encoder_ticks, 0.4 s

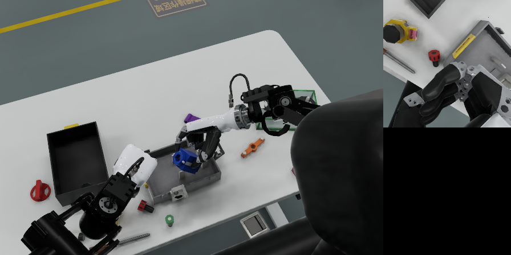R joints 42 -18 49 81 -69 43 -25, 384 12 180, -40 89 -21, 91 36 -22, 40, tips -68 109 188, -75 172 205, -73 119 151, -92 124 140, -112 129 130. L joints -51 40 -12 -102 125 -14 15, 401 121 128, -2 -13 -99, 65 -75 9, 0, tips 49 124 183, 52 162 193, 53 126 143, 74 131 135, 94 134 126. Camera -26 173 968, 51 -22 -83, -39 -92 0
2531,1844,2608,2972,1264,2535,1768,40,-68,109,188,-75,172,205,-73,119,151,-92,124,140,-112,129,130,1469,2508,1906,883,3475,1884,2217,0,49,124,183,52,162,193,53,126,143,74,131,135,94,134,126

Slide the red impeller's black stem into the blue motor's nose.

2532,1845,2608,2971,1264,2536,1768,0,-68,109,188,-75,172,205,-73,119,151,-92,124,140,-112,129,130,1562,2498,1904,1022,3426,2072,2092,45,49,111,185,52,184,195,53,126,143,74,131,135,94,134,126
